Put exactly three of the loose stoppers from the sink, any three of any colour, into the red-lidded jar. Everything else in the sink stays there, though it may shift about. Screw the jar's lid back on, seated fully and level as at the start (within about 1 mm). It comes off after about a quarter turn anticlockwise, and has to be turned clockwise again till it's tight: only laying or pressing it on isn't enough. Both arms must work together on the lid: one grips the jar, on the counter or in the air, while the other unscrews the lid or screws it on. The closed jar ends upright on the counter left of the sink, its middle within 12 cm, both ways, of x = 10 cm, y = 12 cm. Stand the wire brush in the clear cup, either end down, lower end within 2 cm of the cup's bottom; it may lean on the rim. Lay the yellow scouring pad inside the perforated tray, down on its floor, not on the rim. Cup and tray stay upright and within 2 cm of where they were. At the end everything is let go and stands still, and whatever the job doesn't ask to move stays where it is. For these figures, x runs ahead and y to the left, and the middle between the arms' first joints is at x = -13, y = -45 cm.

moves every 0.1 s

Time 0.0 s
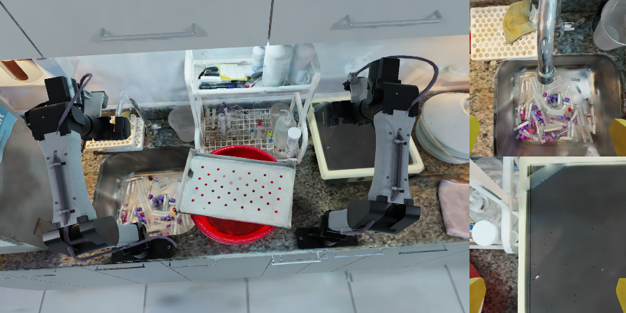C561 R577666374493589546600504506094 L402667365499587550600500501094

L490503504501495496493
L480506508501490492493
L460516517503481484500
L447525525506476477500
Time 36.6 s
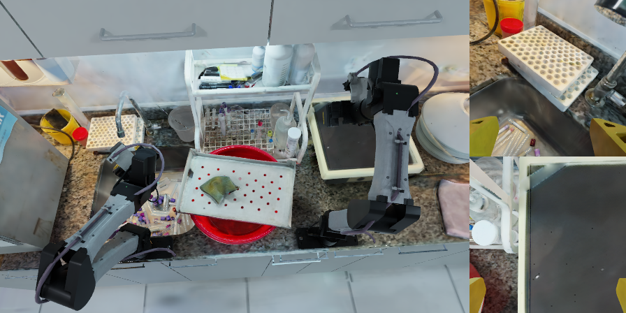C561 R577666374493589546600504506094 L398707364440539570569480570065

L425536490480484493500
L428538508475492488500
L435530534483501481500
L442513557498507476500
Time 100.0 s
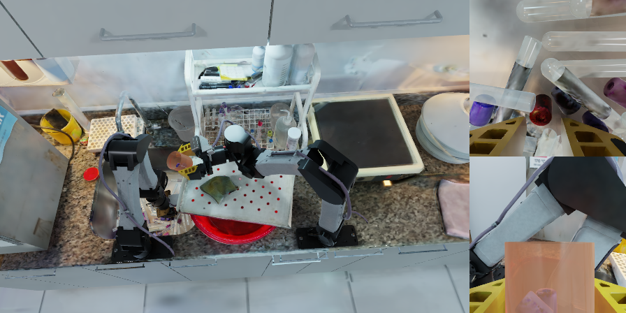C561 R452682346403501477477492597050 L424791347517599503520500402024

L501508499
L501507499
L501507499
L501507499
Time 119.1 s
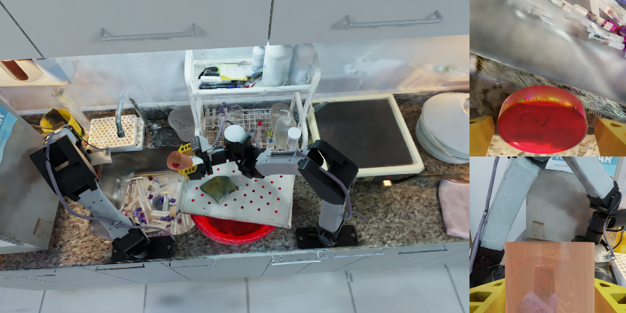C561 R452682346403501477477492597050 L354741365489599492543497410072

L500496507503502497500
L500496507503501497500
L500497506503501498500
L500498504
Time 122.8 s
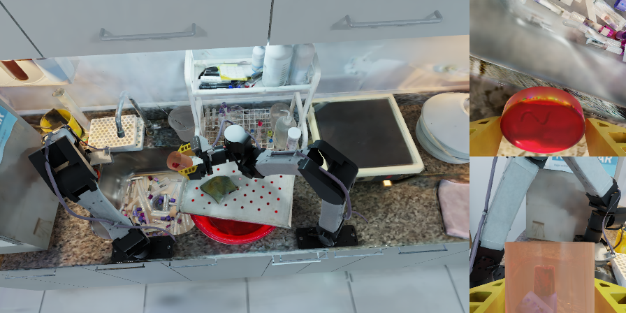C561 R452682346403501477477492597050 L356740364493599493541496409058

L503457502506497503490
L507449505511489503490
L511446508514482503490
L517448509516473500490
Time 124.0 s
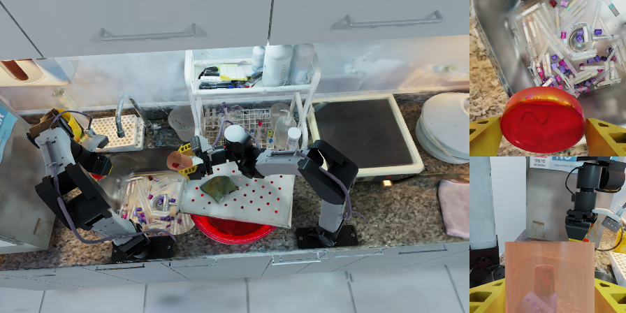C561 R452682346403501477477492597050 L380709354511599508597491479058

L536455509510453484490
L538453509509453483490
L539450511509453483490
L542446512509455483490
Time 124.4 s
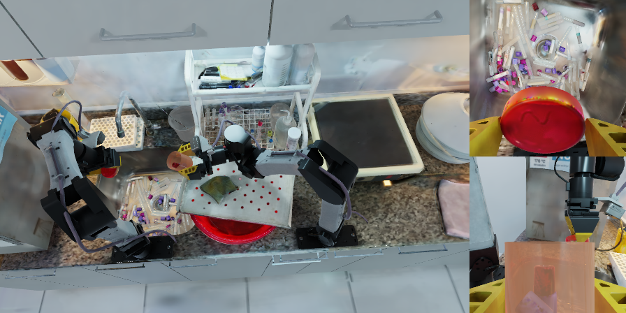C561 R452682346403501477477492597050 L393701351522597514594475523058

L544443512509457482490
L549439510508460481490
L555437507506461479490
L564437503502464477490
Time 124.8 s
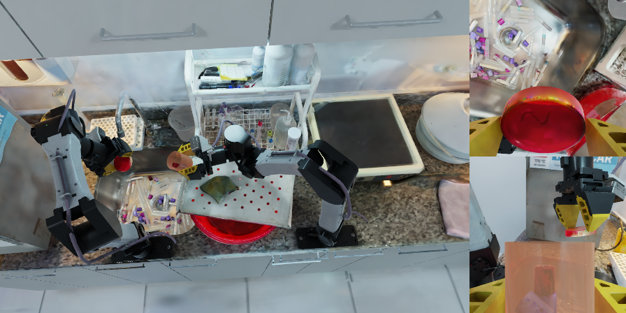C561 R452682346403501477477492597050 L409688351531592523574461555058

L570438498498465474490
L576445492491470475490
L579452487485475475490
L568462485485480480490
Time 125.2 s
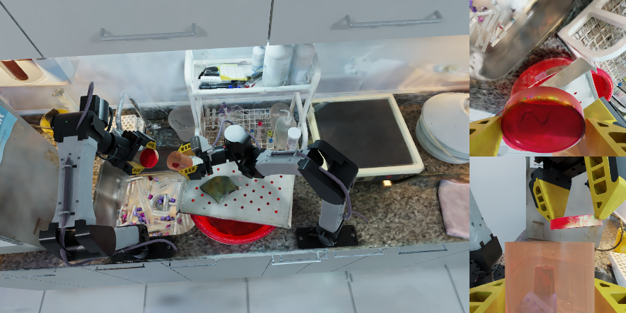C561 R452682346403501477477492597050 L434677347545587517551459575058

L554468486486483485490
L538473489490487490490
L528476493494490492490
L519483499498492494490
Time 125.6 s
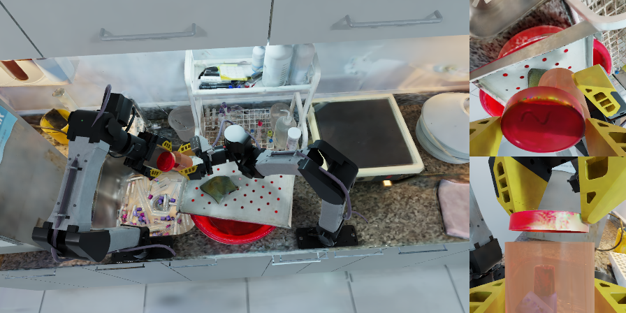C561 R452682346403501477477492597050 L446674342550586509540468586058

L514488503502495495490
L510488505504497495490
L508488504505498496490
L506488503505499497490
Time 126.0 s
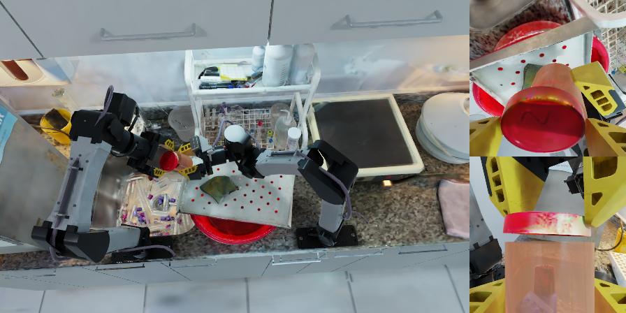C561 R452682346403501477477492597050 L447674342551585509536469588058

L506488503505500497490
L505489503505500497490
L505489503505500497490
L505489502505500498490
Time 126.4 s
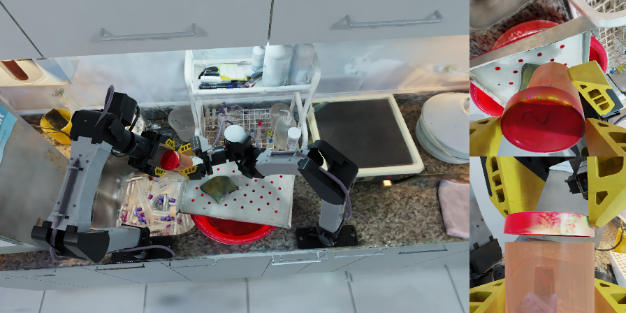C561 R452682346403501477477492597050 L448674343552585510536468588058

L503489501504500498490
L502490501504500498490
L501492501504500498490
L501495500
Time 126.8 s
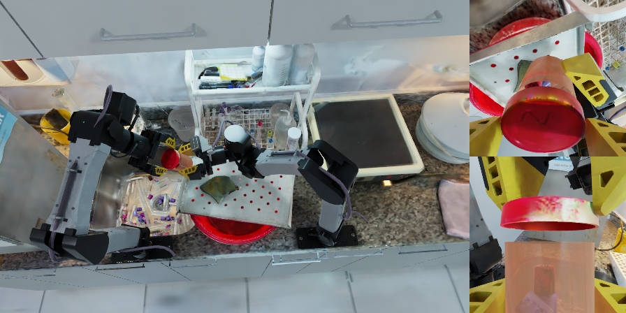C561 R452682346403501477477492597050 L449672343553584512535465587058

L500497500
hold
hold
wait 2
L500503502
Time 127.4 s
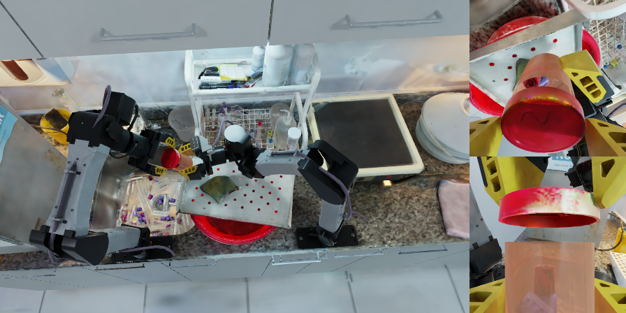C561 R452682346403501477477492597050 L449671343553583514535463586058

L501505502
L502508501
L503511500
L503513498496500501490
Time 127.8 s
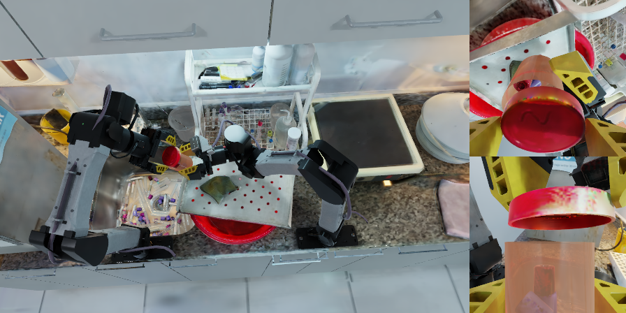C561 R452682346403501477477492597050 L449671345554583516535461585058

L503515497496500502490
L503515497496500502490
L502515497496500502490
L501514497498501502490
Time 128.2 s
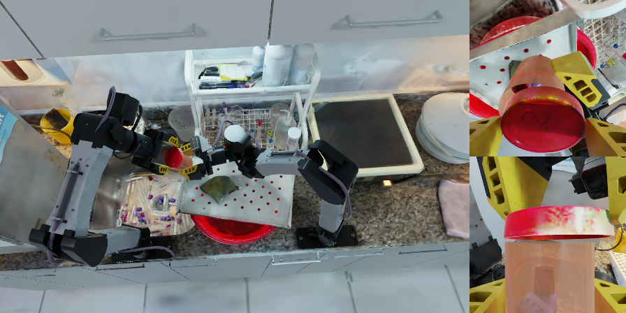C561 R452682346403501477477492597050 L451672345554582516535461585058

L501514498499503503490
L501515498498503503490
L500515499497502503490
L500515499496502503490
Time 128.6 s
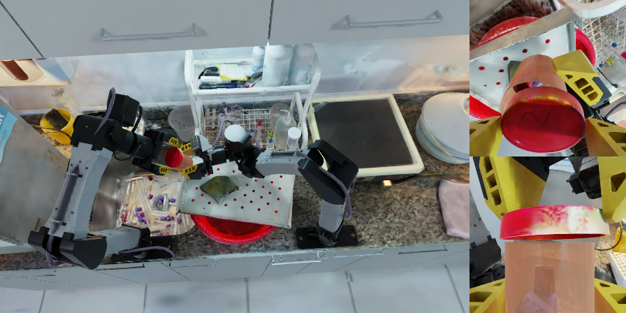C561 R452682346403502477477492597050 L451673344555582517535459584058

L500514499496502503490
L500514499496502503490
L500514499496502503490
R499499498 L501512499497502503490
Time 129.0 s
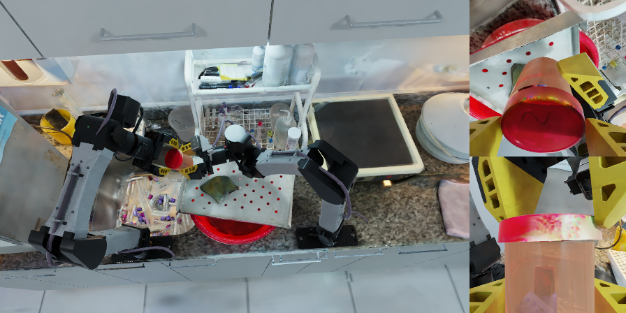C561 R452683347403502478478493597050 L451675344553583515536461585058

R499498498 L501508500498502501490
R499499498 L501503500
R499498499
R499498499
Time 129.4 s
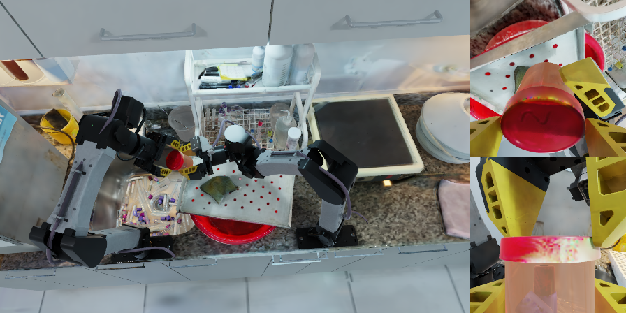C561 R452683346403502477477492597050 L451676344552584513538463584058

R499498499
R499498499
R499498499 L500500499503507501490
R499498499 L501500499508515503490
L500500500514527505490
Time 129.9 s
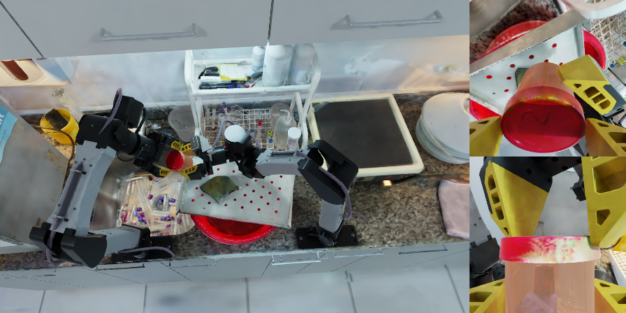C561 R452683346403502477477493597050 L451676344553584513545459579058

R499498499 L500500500518535508490
R499498499 L500499500523544510490
R499497500 L499498500527550511490
R499497500 L499498500530554512490
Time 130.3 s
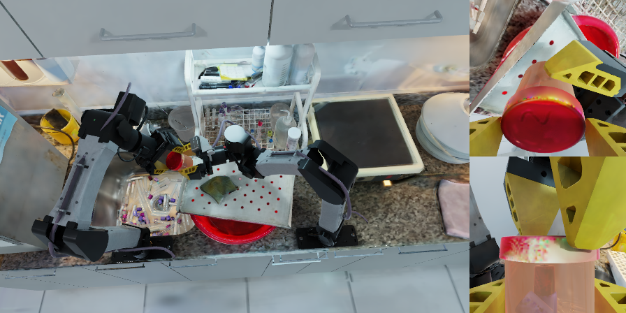C561 R452683346403502478478491597050 L450676344551586509573451548058

R500498499 L499499499533558513490
L498499500532556513490
L498500500529553513490
L498500501526547512490
